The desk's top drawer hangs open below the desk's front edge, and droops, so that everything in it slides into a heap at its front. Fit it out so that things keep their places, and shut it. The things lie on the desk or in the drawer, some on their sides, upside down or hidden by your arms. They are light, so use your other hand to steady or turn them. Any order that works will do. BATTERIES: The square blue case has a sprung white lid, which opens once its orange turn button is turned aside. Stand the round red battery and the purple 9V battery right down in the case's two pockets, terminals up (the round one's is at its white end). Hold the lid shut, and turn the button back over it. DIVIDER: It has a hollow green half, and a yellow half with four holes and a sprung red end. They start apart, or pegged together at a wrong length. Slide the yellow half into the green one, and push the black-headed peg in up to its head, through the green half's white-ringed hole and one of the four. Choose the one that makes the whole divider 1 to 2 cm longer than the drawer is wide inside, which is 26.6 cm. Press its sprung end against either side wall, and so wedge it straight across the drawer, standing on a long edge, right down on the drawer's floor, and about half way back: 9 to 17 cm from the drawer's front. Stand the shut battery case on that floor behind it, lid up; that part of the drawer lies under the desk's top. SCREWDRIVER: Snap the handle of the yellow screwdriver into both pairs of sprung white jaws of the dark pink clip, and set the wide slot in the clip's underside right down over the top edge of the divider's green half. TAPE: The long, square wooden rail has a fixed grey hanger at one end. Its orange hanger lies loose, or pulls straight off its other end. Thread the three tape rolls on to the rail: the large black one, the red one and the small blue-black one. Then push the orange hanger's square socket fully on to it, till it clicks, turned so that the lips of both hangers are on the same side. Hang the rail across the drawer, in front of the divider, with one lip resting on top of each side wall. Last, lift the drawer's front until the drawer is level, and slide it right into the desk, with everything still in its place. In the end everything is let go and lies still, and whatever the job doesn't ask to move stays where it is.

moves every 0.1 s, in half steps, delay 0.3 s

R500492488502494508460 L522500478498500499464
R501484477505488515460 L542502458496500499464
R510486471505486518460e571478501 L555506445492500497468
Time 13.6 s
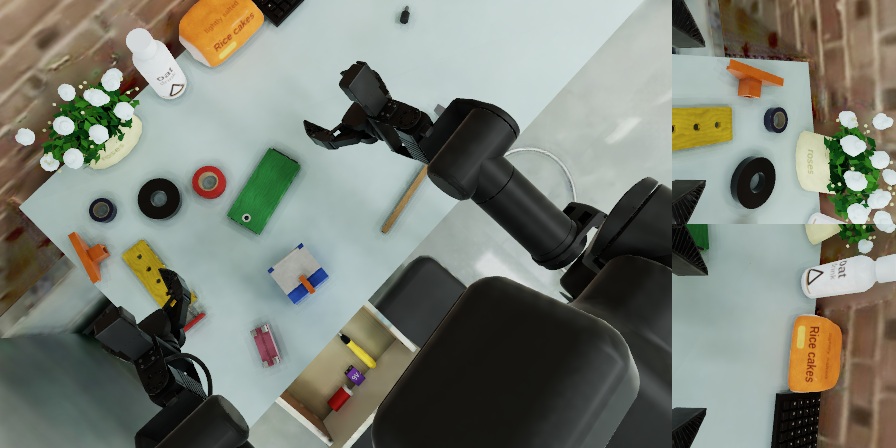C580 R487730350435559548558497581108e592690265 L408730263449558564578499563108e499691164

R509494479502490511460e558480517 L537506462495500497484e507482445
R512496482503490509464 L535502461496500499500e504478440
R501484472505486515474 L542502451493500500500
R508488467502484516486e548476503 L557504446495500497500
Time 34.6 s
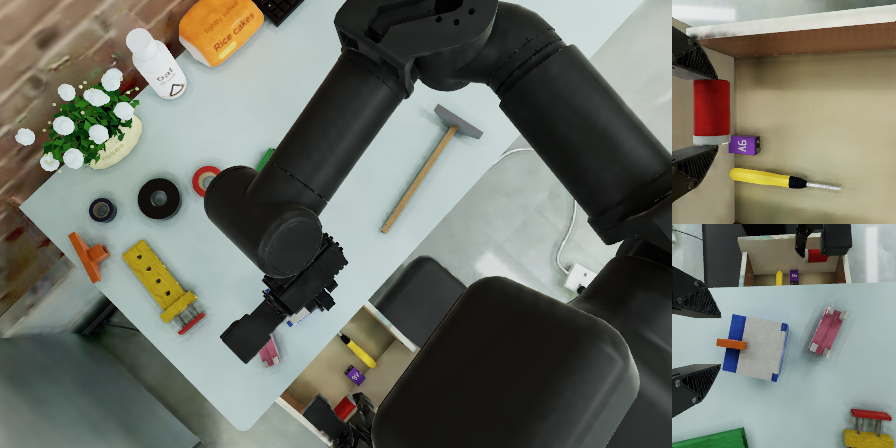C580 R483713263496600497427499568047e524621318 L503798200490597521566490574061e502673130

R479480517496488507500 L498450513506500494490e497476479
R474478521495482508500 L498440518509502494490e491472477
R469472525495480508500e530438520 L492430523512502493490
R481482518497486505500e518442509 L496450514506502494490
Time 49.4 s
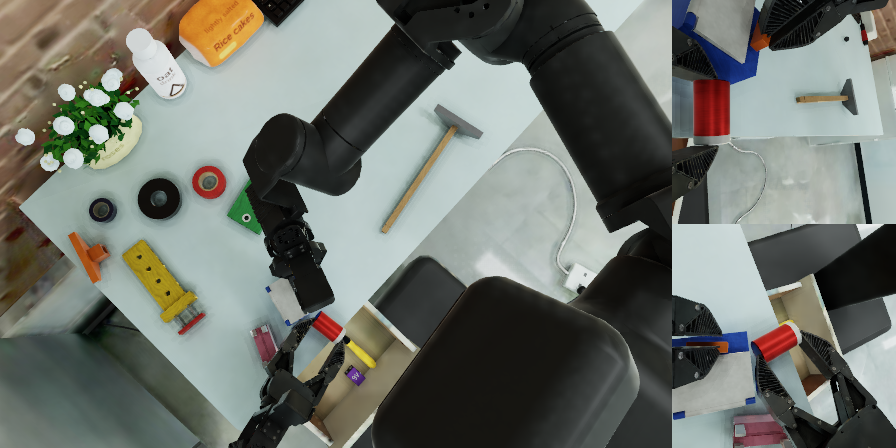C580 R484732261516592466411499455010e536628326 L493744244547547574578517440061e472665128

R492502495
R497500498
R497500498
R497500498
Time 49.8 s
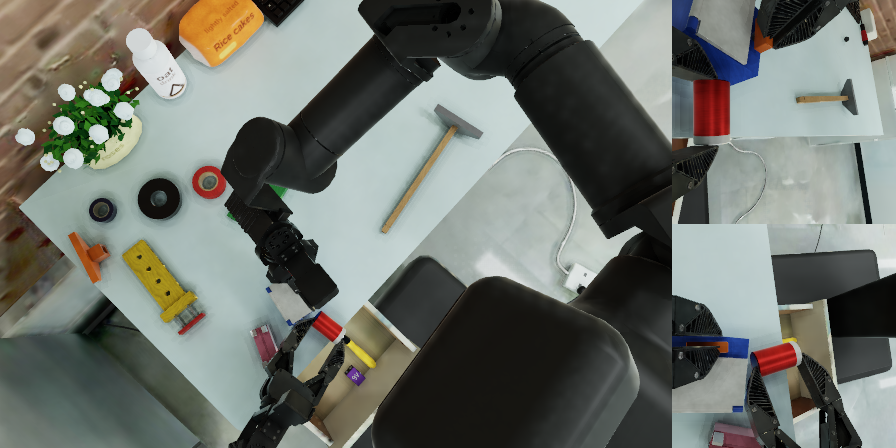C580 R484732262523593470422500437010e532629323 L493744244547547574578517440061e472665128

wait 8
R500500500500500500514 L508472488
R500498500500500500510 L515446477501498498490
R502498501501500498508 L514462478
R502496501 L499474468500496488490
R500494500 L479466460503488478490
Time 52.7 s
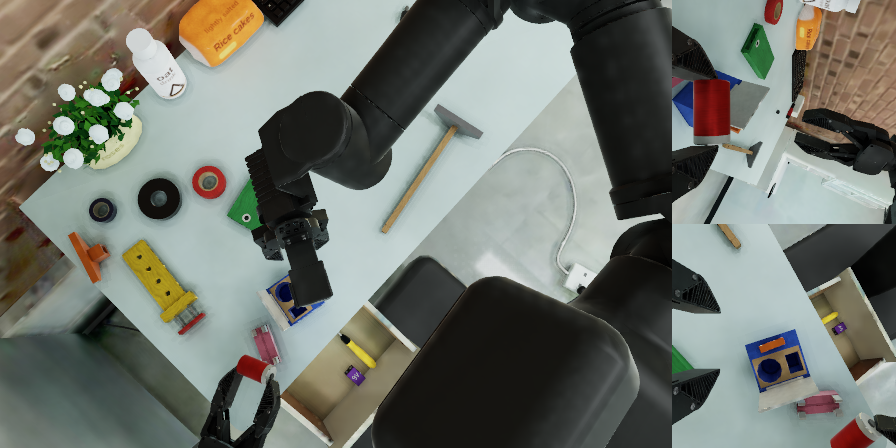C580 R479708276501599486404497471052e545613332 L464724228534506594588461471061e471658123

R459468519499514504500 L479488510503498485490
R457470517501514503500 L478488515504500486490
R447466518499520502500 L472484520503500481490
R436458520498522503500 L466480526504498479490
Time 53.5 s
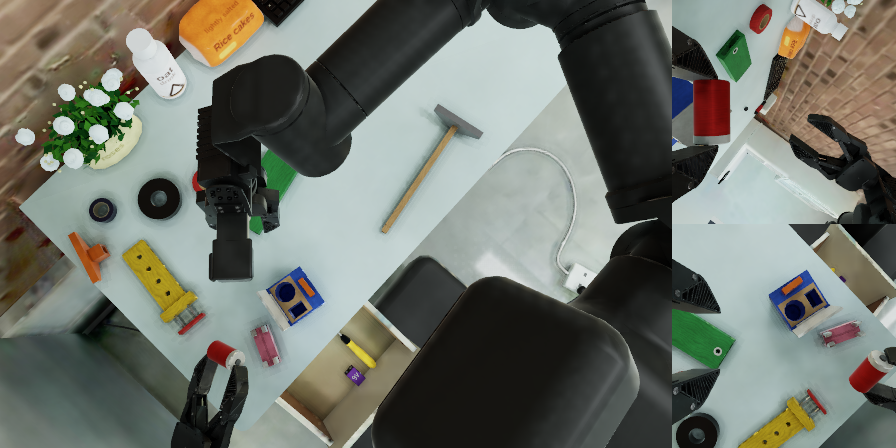C580 R460696283494599485400493497052e540612329 L453718234530493595575440472061e468661127

R488508500e493518496 L480482537497502479490
R500500500 L480484552492502468490
L483480566488502468490e481508521
L491482568485504468490
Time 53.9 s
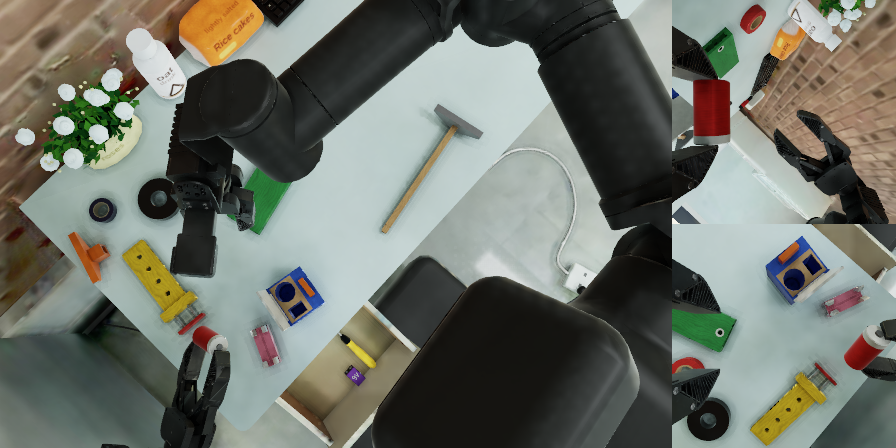C580 R452699284491599485401492507052e535615326 L447715241526489596564428474061e465663129

L500484569484506470490
L504488570480506472490
L516492570477508473490
L520494571478510476490
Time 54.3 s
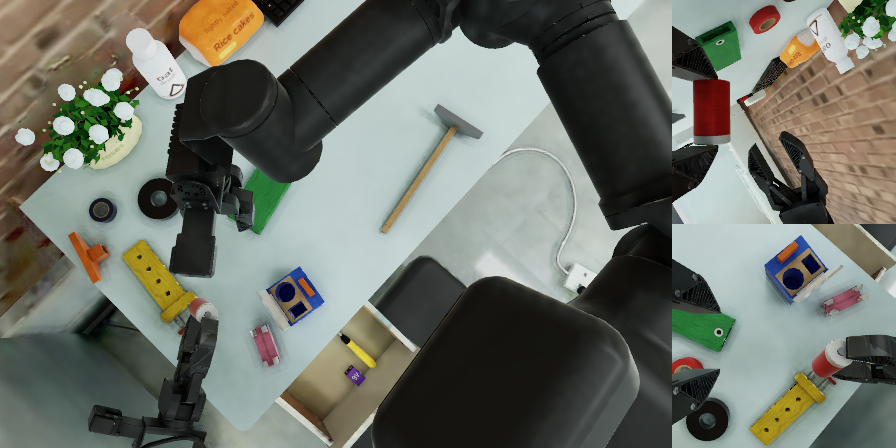C580 R452699284491598485401492507052e535615326 L444714253525493597544412482061e462664133

L519494565481510478490
L514494555483508482490
L510496543485506486490
L505496525491504492490
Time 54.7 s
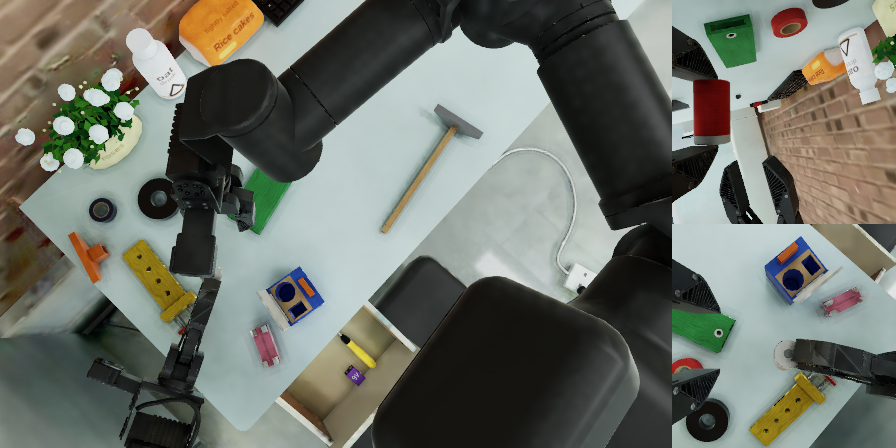C580 R452699284492598485401493507052e535615326 L447713267530505595525403497061e457666140

L504500519493504493490
L506502520491504492490
L507498522493502493490
L505498518494502494490
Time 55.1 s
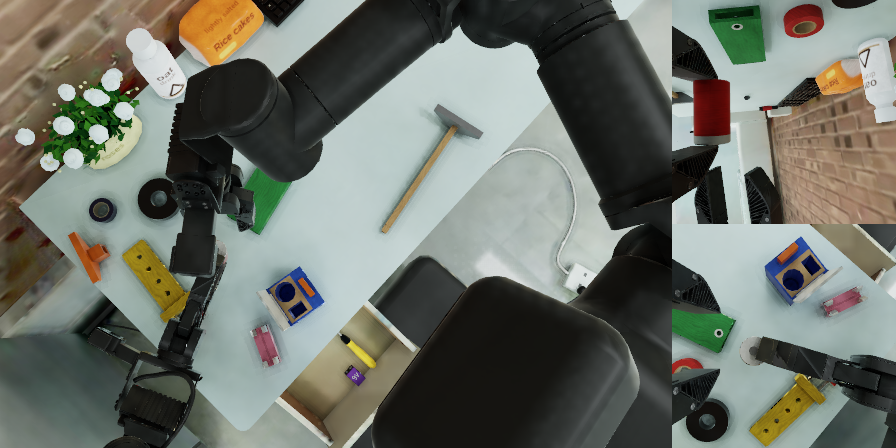C580 R452699284492598485401493507052e535615326 L449713275534511593516401506061e454668147

L506500513496502495490
L505500515496502495490
L506500513494502494490
L506500513494502494490
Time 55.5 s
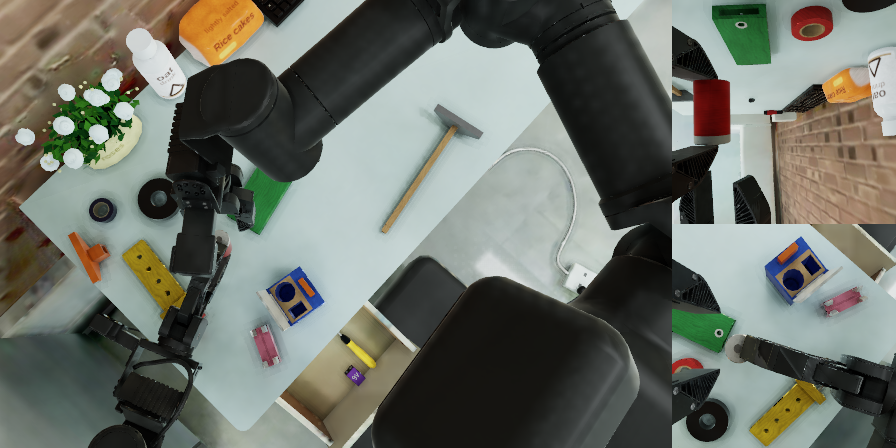C580 R452699284492598485401493507052e535615326 L450713278536514592511401511061e453669150

L502500508
hold
hold
hold
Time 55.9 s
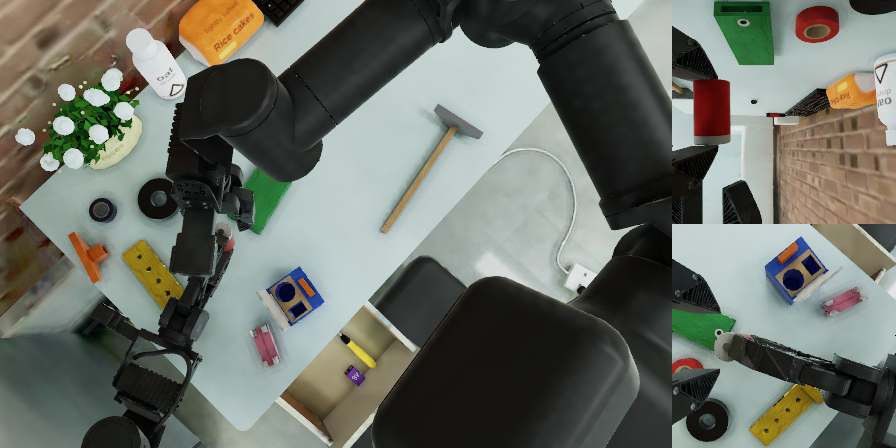C580 R452699284492598485401493507052e535615326 L451713281537516591508401514061e452670153

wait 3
R498516496
R496532495
R498542492
R500538493498500499500
R502530494
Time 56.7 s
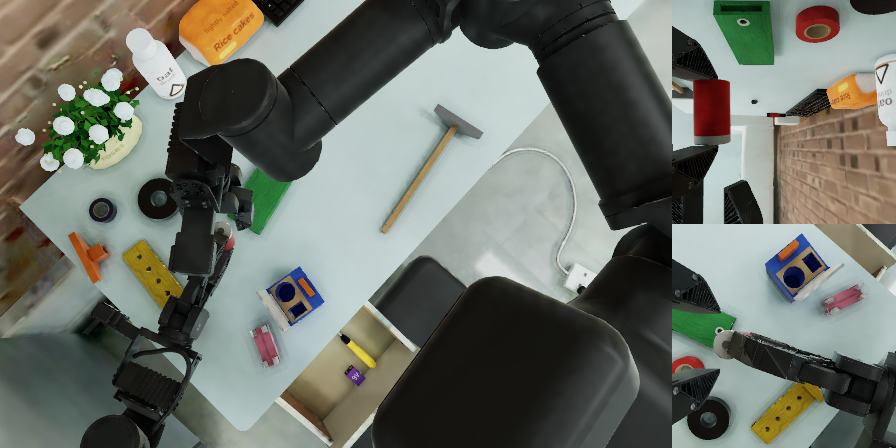C580 R451700284491598485401492507052e535616326 L451714281538516591508401515061e452670153

R502520497
R501518496
R499518494
R502520494
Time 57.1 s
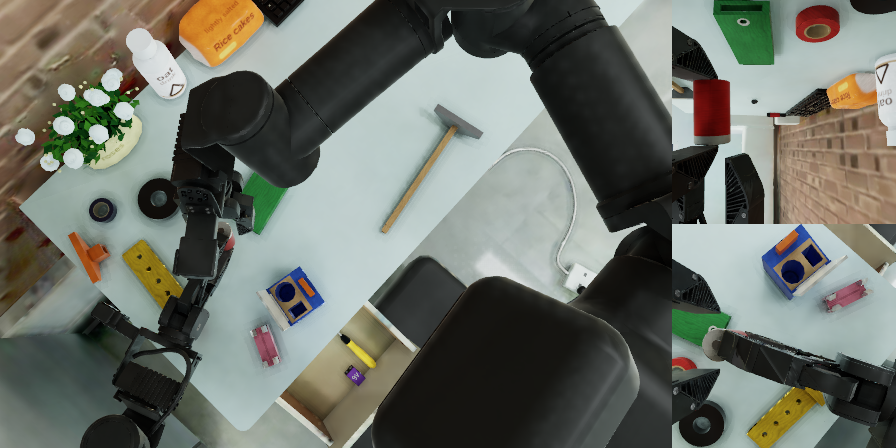C580 R451706284491598484401492508052e534619326 L451714281538516591508401515061e452670153

R501520496
R501520496498500499500
R501516496
R502510497498500499460
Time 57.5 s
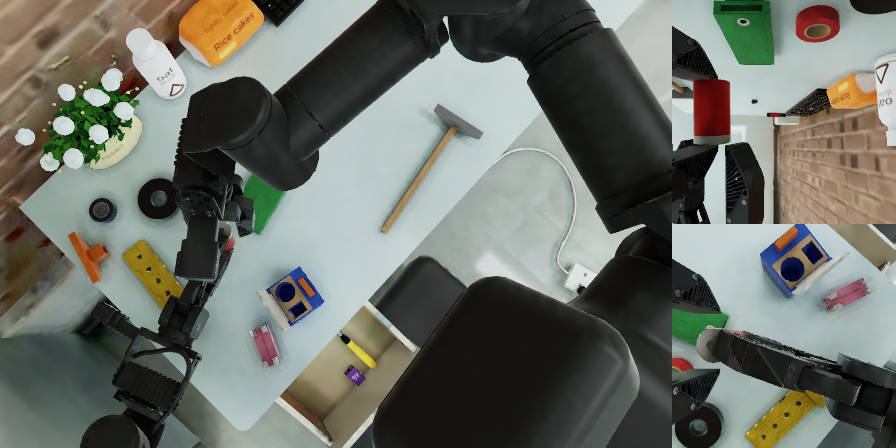C580 R450709283491598484401492508052e533621325 L451714281538516591508401515061e452670153

R502506497500500500460
R502504497500500500460
R499504497500500500468
R499504497500500500468
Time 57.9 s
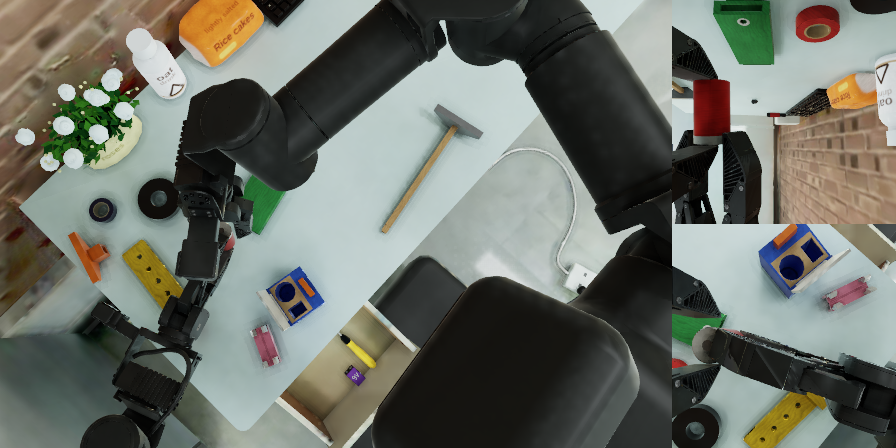C580 R450710283491598484401492508038e533622325 L451714281538516591508401515061e452670153

R499504497500500500468
R499504497
R499502497
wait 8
L502498501500500500516
L502498501500500500516
L502498501500500500514
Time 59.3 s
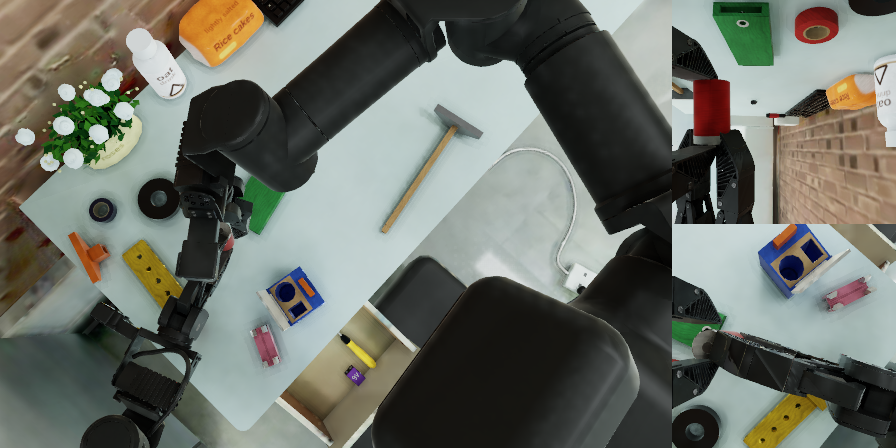C580 R450711283491598484401493508033e533622325 L451714281537517591508401515061e452670153

L497504498500500500506
L495508497
L494508498
L494508498
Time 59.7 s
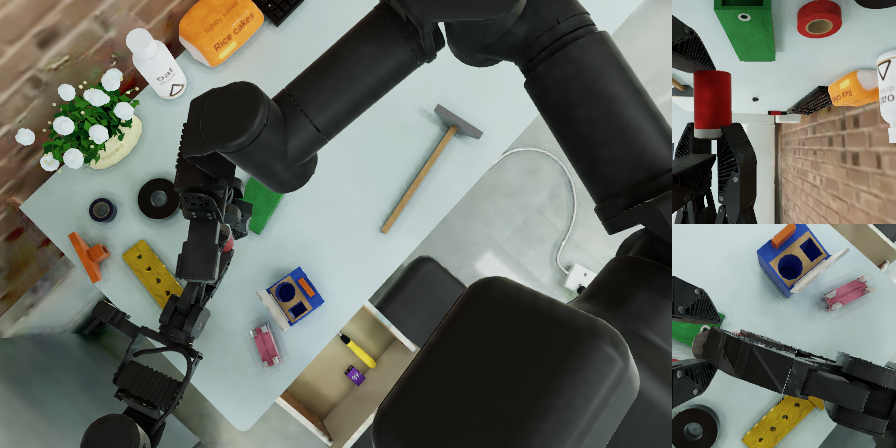C580 R450711283491598484401492508033e533622325 L452712282538515591507401514075e452670154

L492508497
R515504517501504498490 L481502471
R526510534503510499490 L471498442
R522510531503510499490 L471500452
R519504500503514499490 L491510448493498507466
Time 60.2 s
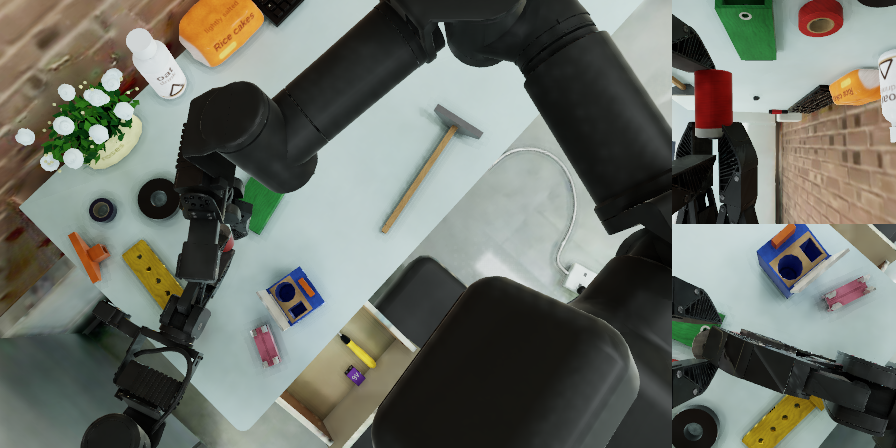C580 R451711283491598484401492508033e533622325 L452712281539515591507401513076e452670153

R518500480504522498490 L505512434491498511466
R516498475503520499490 L502514435491498511473
R513498473504518501490 L518516440490498512490
R516500475503520499490 L529520438487498516500
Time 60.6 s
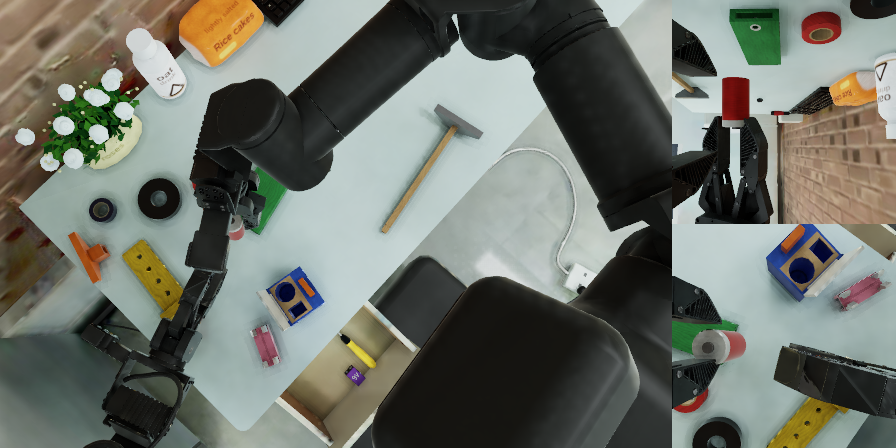C580 R455713287491599488402493519033e536623327 L450711271538517591510402515060e451664145

R514498471503518499490 L536526430485500516500
R509498479503512499490 L526522450488500511500
R509498475501514498490 L526522450490498512500e507454464
R513498477501520498490 L530522440487498516500e502434461
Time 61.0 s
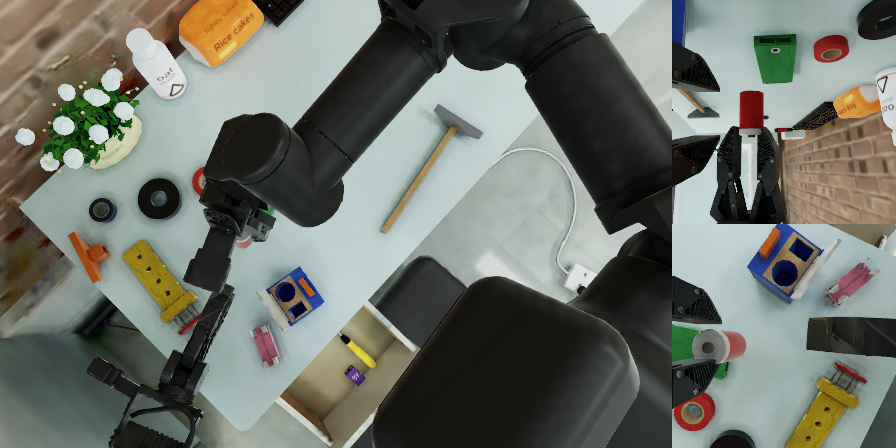C580 R458713284490599492406493533033e533625325 L454712259535526590518404520042e452654134

R515498469501520498490 L537526429485500516500
R511498476501512498490 L527520448488500511500
R510498473501512498490 L532520447488500511500
R514498476501518498490 L532520440487498516500
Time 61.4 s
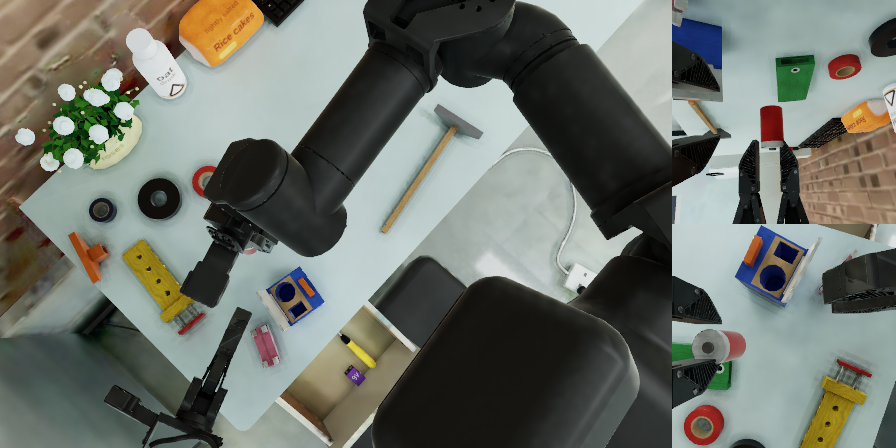C580 R461713280491599496411493545033e530629322 L460715249531535588527408527042e451642127

R518500466499520497490 L547526428485502516500
R504492483501516498490 L543526442485504509500
R502488487503518499490 L535524447486500510500
R508492481503520499490 L529526445487500516500
